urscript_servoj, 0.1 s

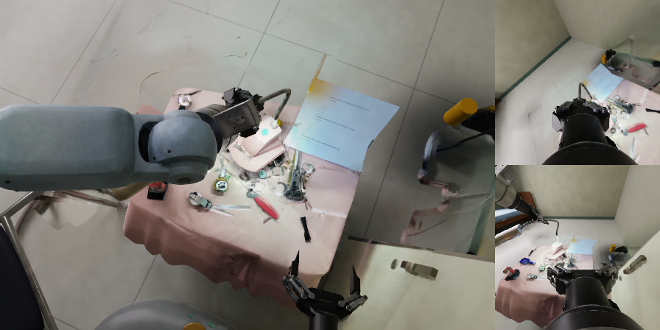R joints -78 37 16 138 62 -29 43, 427 -200 234, 82 14 -55, 15 -99 -2, 104. L joints -36 -61 77 -91 -95 38 -36, 674 33 267, 70 -15 -70, -58 -70 -43, 10. Camera 357 -67 949, 25 10 -96, 38 -93 0
servoj([-1.3692, 0.6483, 0.2838, 2.4158, 1.0877, -0.5147, 0.7469]) # right
rq_move(0) # right
servoj([-0.6257, -1.0695, 1.3524, -1.5920, -1.6660, 0.6657, -0.6242]) # left
rq_move(231) # left

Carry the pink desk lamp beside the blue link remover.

servoj([-0.6674, -1.0586, 1.3964, -1.6074, -1.7731, 0.6146, -0.7269]) # left
rq_move(255) # left
